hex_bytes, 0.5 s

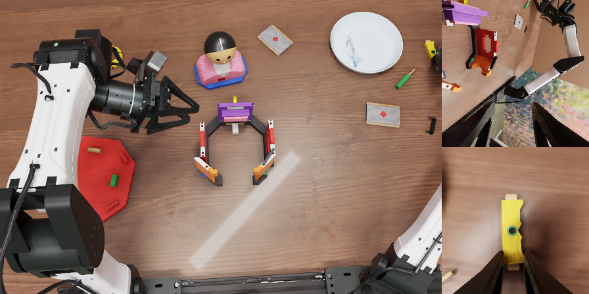R 541 834 520, -5 87 49, 99 0 11, 22. L -68 604 274, 89 45 -2, 45 -88 13, 39. Camera 850, -2 94 33, 100 2 0

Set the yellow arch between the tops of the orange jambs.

8E27E061B8128177DBFFF7FD7F48E37F080D7D8733
